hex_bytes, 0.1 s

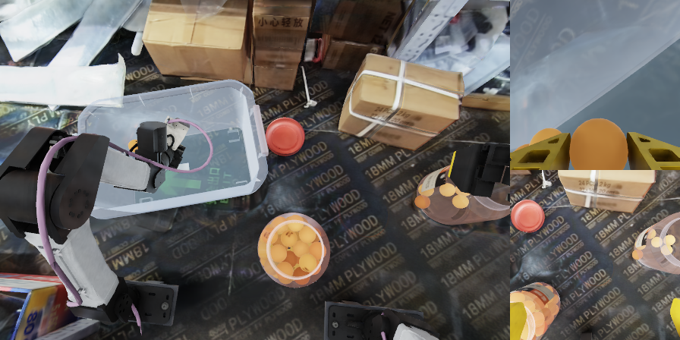R 333 363 102, 6 89 45, 99 -1 -12, 94. L -252 754 290, -8 77 64, 85 39 -36, 37. Camera 844, 0 96 27, 100 0 0

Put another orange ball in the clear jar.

8008008008008008000007F87FE7FB800800800A09
